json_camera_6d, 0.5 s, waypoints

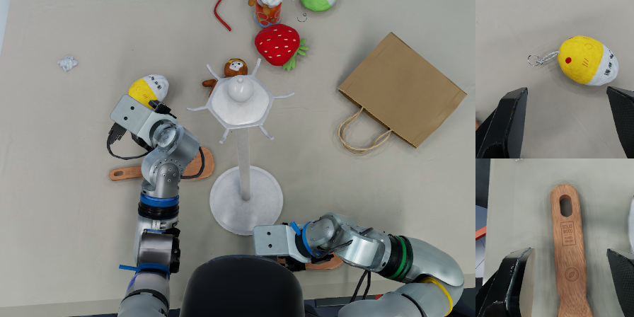R 53 180 820, -58 38 72, -9 -91 41, 50. L -178 -78 846, -48 -33 81, 55 -84 -1, 53. Camera 869, -2 -40 -91
{"right": {"position": [0.053, 0.180, 0.820], "rotation": [-0.812, -0.173, -0.557, -0.089, -0.907, 0.412], "gripper": 0.050}, "left": {"position": [-0.178, -0.078, 0.846], "rotation": [-0.680, -0.443, -0.584, 0.550, -0.835, -0.006], "gripper": 0.053}}

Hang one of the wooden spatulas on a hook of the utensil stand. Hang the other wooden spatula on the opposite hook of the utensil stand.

{"right": {"position": [0.053, 0.180, 0.820], "rotation": [-0.812, -0.172, -0.558, -0.091, -0.907, 0.411], "gripper": 0.050}, "left": {"position": [-0.197, 0.010, 0.902], "rotation": [-0.737, -0.531, -0.418, 0.421, -0.844, 0.331], "gripper": 0.053}}
